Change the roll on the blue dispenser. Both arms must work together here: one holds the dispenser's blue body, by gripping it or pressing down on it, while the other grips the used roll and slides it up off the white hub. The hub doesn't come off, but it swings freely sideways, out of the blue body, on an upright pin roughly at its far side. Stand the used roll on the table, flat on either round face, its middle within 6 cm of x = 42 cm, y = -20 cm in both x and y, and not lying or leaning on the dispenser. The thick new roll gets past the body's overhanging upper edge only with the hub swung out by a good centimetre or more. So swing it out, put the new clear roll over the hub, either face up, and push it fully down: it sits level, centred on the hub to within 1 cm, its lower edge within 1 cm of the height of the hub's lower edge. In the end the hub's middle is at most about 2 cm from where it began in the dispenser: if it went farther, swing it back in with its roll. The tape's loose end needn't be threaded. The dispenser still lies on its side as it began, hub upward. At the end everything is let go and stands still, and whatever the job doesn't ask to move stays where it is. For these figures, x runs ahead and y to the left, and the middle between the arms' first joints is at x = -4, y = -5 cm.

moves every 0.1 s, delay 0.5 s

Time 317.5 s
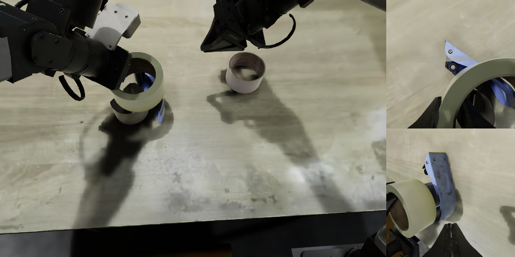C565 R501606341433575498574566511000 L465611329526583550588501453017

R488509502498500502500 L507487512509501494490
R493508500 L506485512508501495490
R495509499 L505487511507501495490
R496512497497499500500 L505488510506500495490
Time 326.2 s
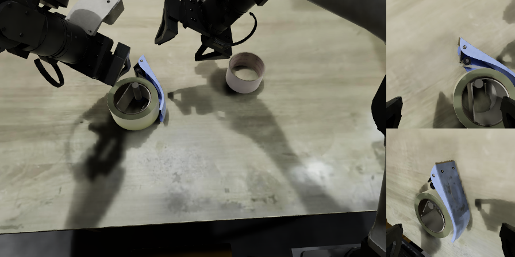C565 R494605343439579502579560508088 L463605334525586545588501452089

R500508499
R501508499
R501508499
R501508499
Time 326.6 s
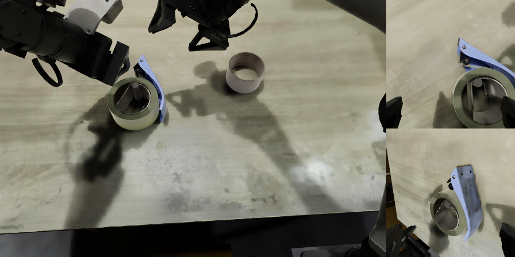C565 R492602343435576502576564511088 L463605334525586545587500451089

R501507500
R501507499
R501507499
R502505500
R501503500
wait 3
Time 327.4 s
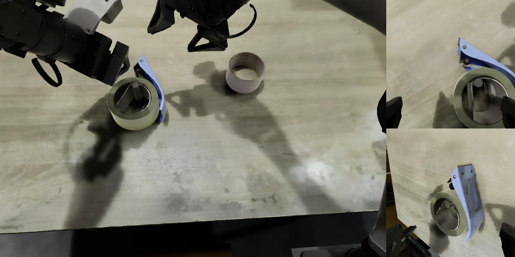C565 R492603343436577501576564511088 L463605334525586545587500451089

hold
hold
hold
hold
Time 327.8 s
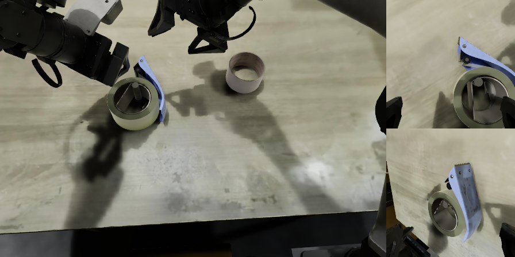C565 R492604343436577501577563510088 L463605334525586545587500451089

done
